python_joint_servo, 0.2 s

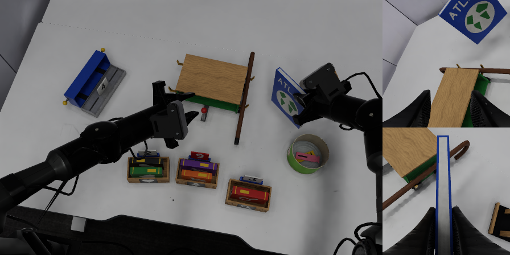R joints -2 99 -79 39 46 -69, 449 -219 231, 53 45 -72, 71 -70 8, 12. L joints -35 86 -55 65 -6 -15, 363 28 259, 68 -60 -41, -68 -32 -66, 37. Camera 30 -37 944, 38 7 -92, 19 -98 0
right.servo_j([-0.033, 1.722, -1.386, 0.682, 0.810, -1.212])
right.gripper.move(0.012)
left.servo_j([-0.616, 1.497, -0.963, 1.143, -0.098, -0.260])
left.gripper.move(0.037)

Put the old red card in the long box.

right.servo_j([-0.098, 1.828, -1.471, 0.758, 0.789, -1.178])
right.gripper.move(0.000)
left.servo_j([-0.643, 1.481, -0.945, 1.093, 0.065, -0.232])
left.gripper.move(0.038)
